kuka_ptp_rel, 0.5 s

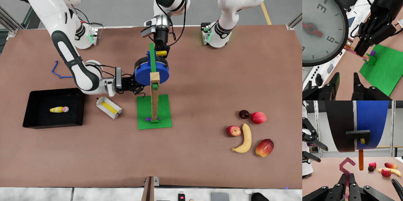R joints 25 29 3 -116 109 106 -148, 471 3 247, -7 100 -1, 100 7 -1, 9. L joints 6 3 -74 -133 88 124 -71, 393 59 293, 89 -4 -45, -40 -54 -74, 29. Camera 819 26 939, -33 -2 -94, 0 100 -2

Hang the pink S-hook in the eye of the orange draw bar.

R: PTP_REL {A1 -0.13, A2 0.81, A3 -0.23, A4 1.49, A5 -0.45, A6 -0.02, A7 0.76}
R: GRIP(0.0)
L: GRIP(28.6)
